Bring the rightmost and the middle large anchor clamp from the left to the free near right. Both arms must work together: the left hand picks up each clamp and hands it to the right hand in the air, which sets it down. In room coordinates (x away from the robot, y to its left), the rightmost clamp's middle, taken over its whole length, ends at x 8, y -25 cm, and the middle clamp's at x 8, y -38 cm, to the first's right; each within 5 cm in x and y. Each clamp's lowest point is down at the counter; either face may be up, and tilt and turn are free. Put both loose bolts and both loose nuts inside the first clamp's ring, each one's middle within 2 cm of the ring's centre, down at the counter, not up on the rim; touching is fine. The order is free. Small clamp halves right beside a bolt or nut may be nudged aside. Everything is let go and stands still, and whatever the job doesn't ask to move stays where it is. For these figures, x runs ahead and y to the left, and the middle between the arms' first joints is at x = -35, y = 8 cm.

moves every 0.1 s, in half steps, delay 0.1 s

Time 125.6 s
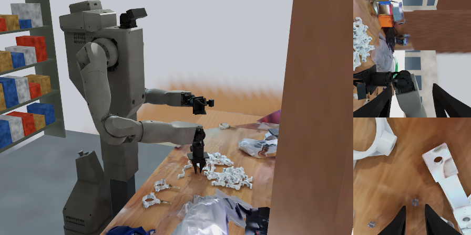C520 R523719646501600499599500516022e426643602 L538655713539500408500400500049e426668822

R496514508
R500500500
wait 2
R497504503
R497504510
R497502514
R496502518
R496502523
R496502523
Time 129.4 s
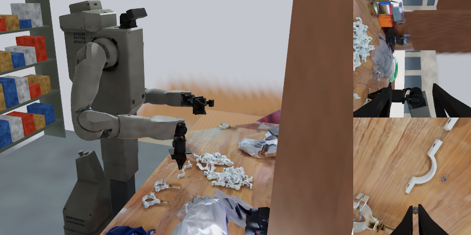C520 R498706632500600500599500517006e402630586 L538655713539500408500400500049e426668822

R436498443
R436496443
R436496443
R442512447
R454524455
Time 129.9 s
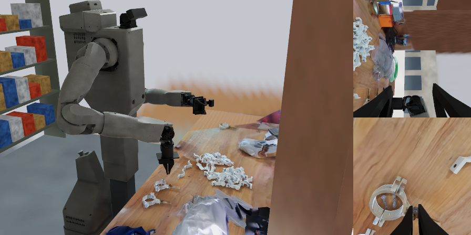C520 R484707621500600500599500517006e389622580 L538655713539500408500400500049e426668822

R461528465
R469522473
R473518478
R481512484
R489512483
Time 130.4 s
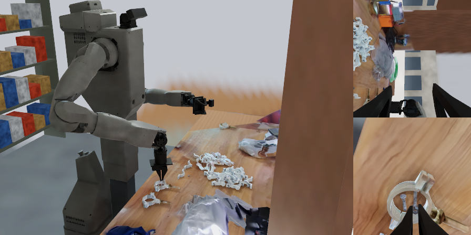C520 R477712616500600500599500517006e382618579 L538655713539500408500400500049e426668822

R498512488
R499514492
R497514493
R498516494
R499516498
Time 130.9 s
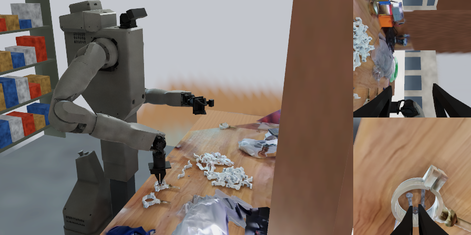C520 R475715613500600499599500516006e382618579 L538655713539500408500400500049e426668822

R501510497
R501504497
R500500496
R500500496
R500500496
R500500496
R500500496
R500500496
R501500497498500501514
R501500497500500500505
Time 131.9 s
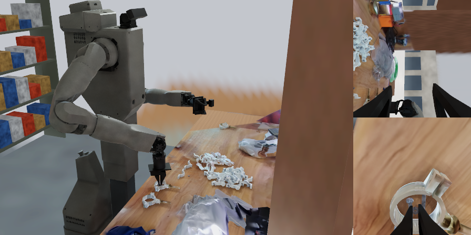C520 R476717613500600499599500517007e382619579 L538655713539500408500400500049e426668822

hold
hold
hold
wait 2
R499474498
R500446494
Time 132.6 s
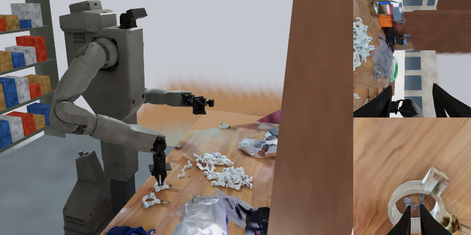C520 R476717613500600499599500517011e382619579 L538655713539500408500400500049e426668822

R524432508499490498500
R554428512497480497500
R573454530499476496512
R581478551500476496512
R571492548502480495507
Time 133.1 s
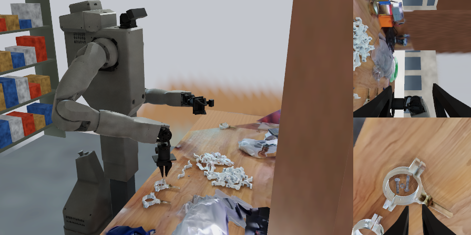C520 R483705616499600498596502528018e387618579 L538655713539500408500400500049e426668822

R564498545501476497500
R566498540499472498500
R555494527499480498500
R554490531501478497500
R550492531499470498500
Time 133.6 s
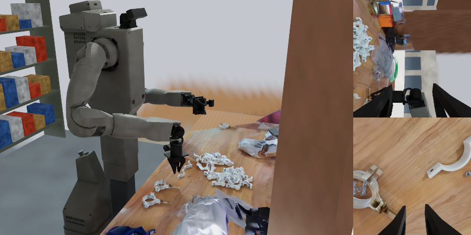C520 R496706625500600499589500546022e400626583 L538655713539500408500400500049e426668822

R554496529499466498500e549526522
R555496533499466498500e550526524
R560500540501472497500
R558504536500480500500
R555500533499486498500
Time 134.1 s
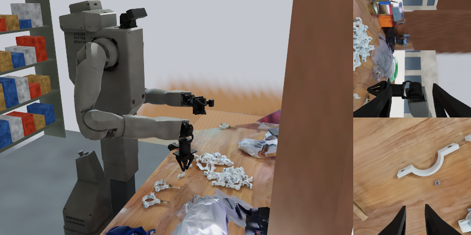C520 R507707632500600498574501567022e410631588 L538655713539500408500400500049e426668822

R536498521499490498500
R520506514
R511516511
R507512506
R503510507
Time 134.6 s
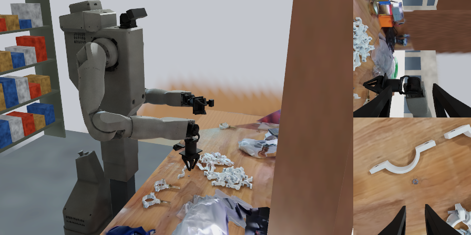C520 R514709635500600498570501571022e417634591 L538655713539500408500400500049e426668822

R500512511
R496516512
R493516509
R496512508
R498510507
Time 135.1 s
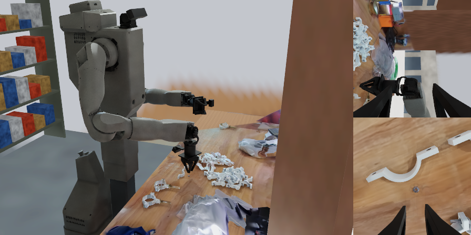C520 R512712636500600498570501572022e416635592 L538655713539500408500400500049e426668822

R499510509
R499506509
R500502506
R503498503
R505496502
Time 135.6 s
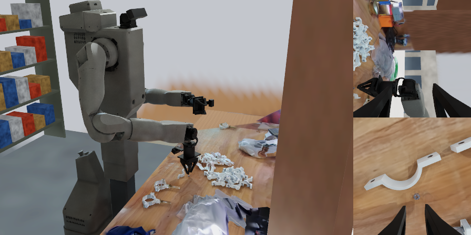C520 R512714637500600498570501572022e416636593 L538655713539500408500400500049e426668822

R505496502
R503498503
R503498503
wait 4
R498506501
R497512503502502499500
R498512505
R494516502
R496518501
R496516501
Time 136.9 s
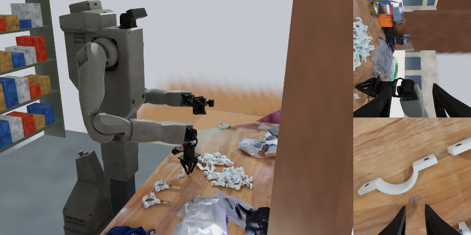C520 R512716638502600499570500571022e416637593 L538655713539500408500400500049e426668822

R494514502
R496514501
R497514499
R498514501
R496512501
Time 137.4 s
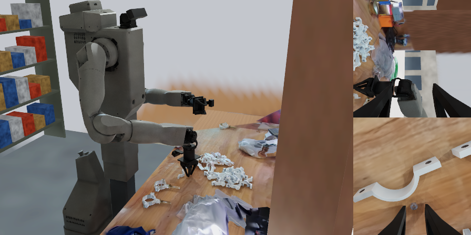C520 R512718638502600499571500571022e416638594 L538655713539500408500400500049e426668822

R496512501
R496512501
R500500500
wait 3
R498502501500500500478
R500502500500500500478
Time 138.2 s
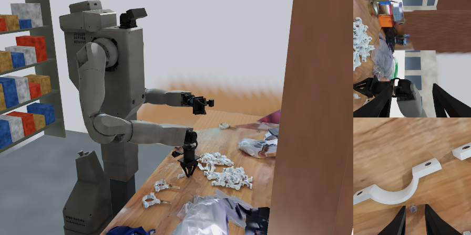C520 R512719638502600498571500571015e416638594 L538655713539500408500400500049e426668822

R500502500500500500491
R500502500500500500494
R500500500500500500494
R500500500500500500494
R500472496
R503444490
R483424478500510500494
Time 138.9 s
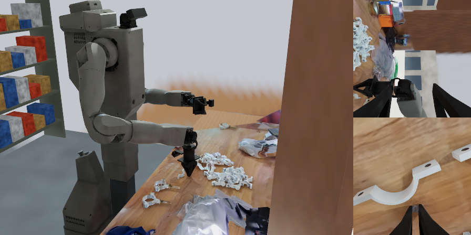C520 R511718639501600499570500571007e415637593 L538655713539500408500400500049e426668822

R471416457499520496494
R448448440497524499494
R432484438496520501494
R429504447497518503494
R429504454499520503494
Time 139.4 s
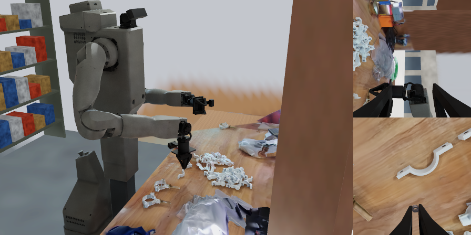C520 R503705631502600499580499560007e406630586 L538655713539500408500400500049e426668822

R435498452501524502494
R444494453500522500494
R441496450498528501494
R438498453498534501494
R442500458499536503494
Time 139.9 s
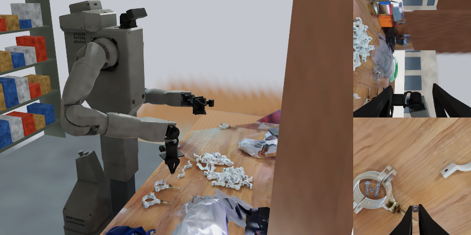C520 R489706621501600499591499541007e392623581 L538655713539500408500400500049e426668822

R449504459499534503494e448478492
R458516469500526500494e459488498
R462530478500516500494
R460534485500510504494
R472526483499508503494
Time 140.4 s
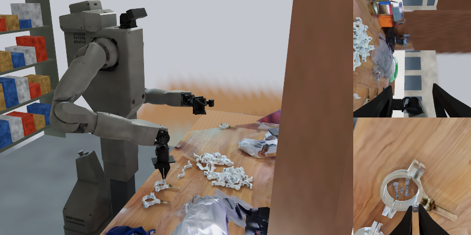C520 R479709614501600499598499520007e382619580 L538655713539500408500400500049e426668822

R484514485
R492512490
R496512495
R497516497
R497516497
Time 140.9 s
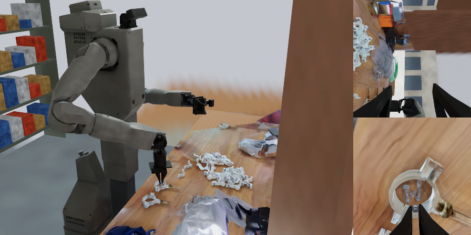C520 R477713611500600498599500517007e381619580 L538655713539500408500400500049e426668822

R498514501
R499514503
R499510503
R500504500
hold
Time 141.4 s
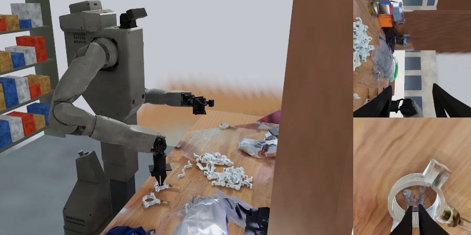C520 R476717611500600498599500516007e381621580 L538655713539500408500400500049e426668822

hold
hold
R500498500500500500514
R500498500500500500505
hold
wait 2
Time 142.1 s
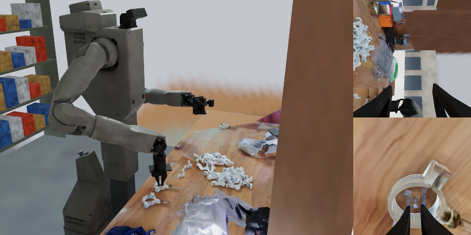C520 R476717611500600498599500517012e381621580 L538655713539500408500400500049e426668822

hold
hold
R500474500
R499448498
R503420490502500499512
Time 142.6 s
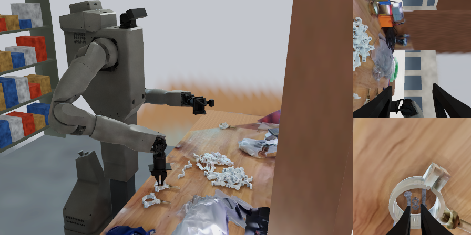C520 R476715613499600499598501517012e380620580 L538655713539500408500400500049e426668822

R507406467497502499512
R512406451497502497534
R512414446497500499528
R506450464498500501516
R504480482
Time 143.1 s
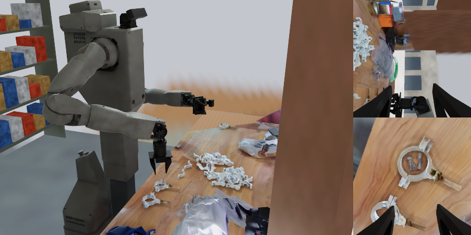C520 R477696605499600499599501517049e378610576 L538655713539500408500400500049e426668822

R501496497
R498502505
R500502504
hold
hold
